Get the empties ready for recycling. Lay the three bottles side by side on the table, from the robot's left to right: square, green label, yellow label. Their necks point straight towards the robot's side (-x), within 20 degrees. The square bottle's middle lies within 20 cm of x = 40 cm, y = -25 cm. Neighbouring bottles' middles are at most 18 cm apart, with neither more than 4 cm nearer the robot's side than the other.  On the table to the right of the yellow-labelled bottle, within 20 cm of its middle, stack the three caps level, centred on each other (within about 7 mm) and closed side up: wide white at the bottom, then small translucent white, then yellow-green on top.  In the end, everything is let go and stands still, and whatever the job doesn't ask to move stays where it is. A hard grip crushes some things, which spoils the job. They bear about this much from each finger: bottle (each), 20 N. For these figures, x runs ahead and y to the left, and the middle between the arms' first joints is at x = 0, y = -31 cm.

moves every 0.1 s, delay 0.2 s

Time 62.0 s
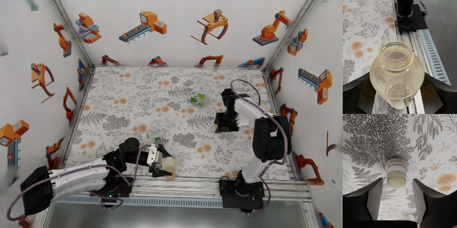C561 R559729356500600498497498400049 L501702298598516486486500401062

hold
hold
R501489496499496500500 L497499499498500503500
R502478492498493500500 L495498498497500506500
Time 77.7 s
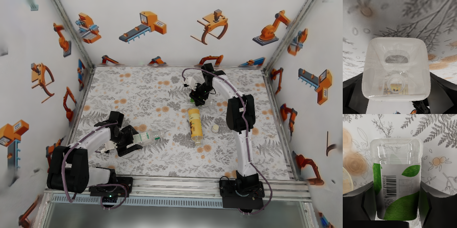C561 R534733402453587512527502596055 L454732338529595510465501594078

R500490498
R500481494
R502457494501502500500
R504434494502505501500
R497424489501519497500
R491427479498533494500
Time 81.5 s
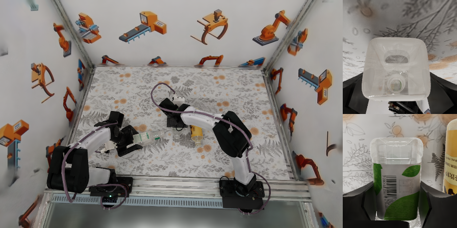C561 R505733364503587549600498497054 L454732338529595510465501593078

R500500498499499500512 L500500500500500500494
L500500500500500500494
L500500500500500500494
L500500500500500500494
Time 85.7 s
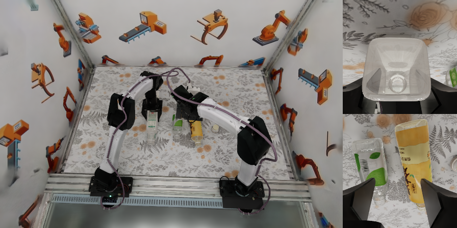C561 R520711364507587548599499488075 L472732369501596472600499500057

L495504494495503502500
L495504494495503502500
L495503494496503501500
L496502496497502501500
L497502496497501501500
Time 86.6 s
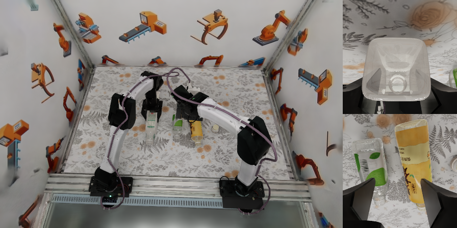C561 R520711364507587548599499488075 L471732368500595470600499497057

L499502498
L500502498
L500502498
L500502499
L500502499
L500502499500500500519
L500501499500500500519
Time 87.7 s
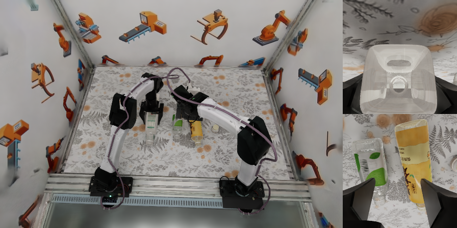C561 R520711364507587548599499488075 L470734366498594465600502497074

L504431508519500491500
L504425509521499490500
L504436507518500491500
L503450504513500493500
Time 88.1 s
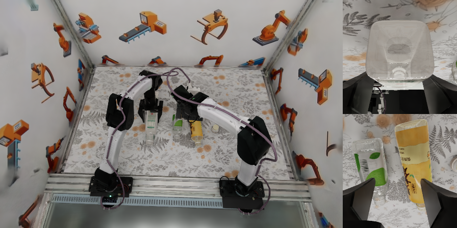C561 R520711364507587548599499488075 L470726367501596472600499497074

L503466502509500495500
L503474503508500495500
L504474505509500495500
L504474505509500495500
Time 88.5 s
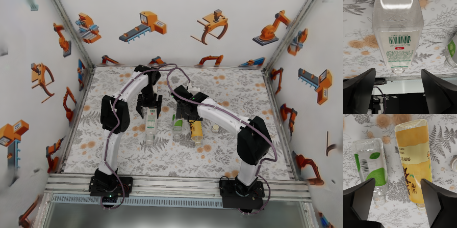C561 R520711364507587548599499488075 L470717367503598478600496497074

L504475505509500495500
L504475505509500495500
L504476505508500495500
L504481504507500496500
L504489504505500497500
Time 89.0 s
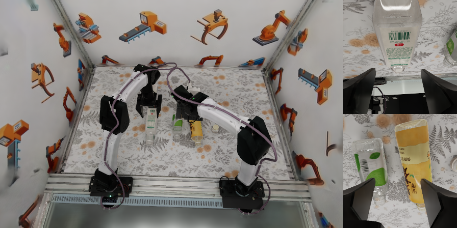C561 R520711364507587548599499488075 L470715367504598481600495497074

L503496503502500498500
L503500504
L503501503
L502501503
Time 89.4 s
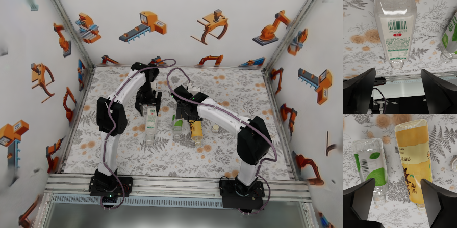C561 R520711364507587548599499488075 L470710367506599485600493497074

L502502502
L501502502
L501502502
L500503502
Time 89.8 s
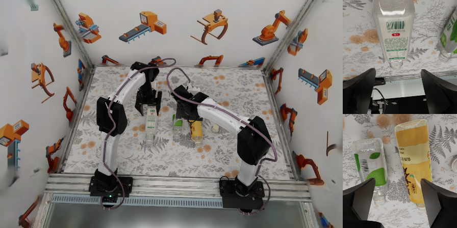C561 R520711364507587548599499488075 L471710367507599486600492497074

L500503501
L500503501
L500503501
L500503501
L500504500
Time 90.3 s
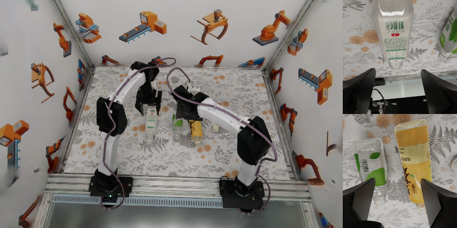C561 R520711364507587548599499488075 L471710368508599486600492497074

L500504500
L500504500
L500504500
L500503500
L500503500
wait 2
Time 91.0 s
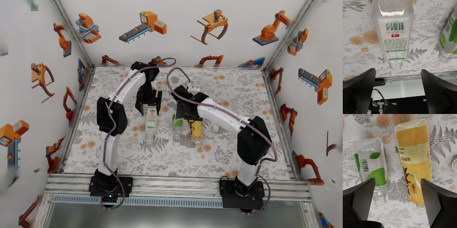C561 R520711364507587548599499488075 L471710368508599486600492497074

hold
hold
hold
hold
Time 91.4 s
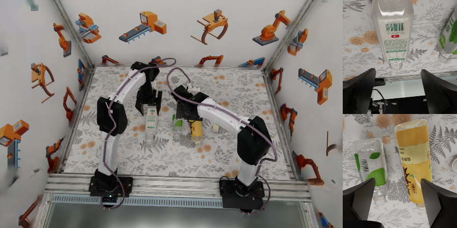C561 R520711364507587548599499488075 L471710368508599486600492497074

hold
hold
hold
hold
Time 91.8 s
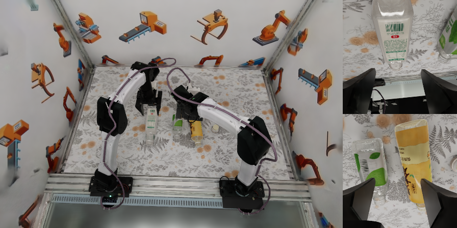C561 R520711364507587548599499488075 L471710368508599486600492497074

done
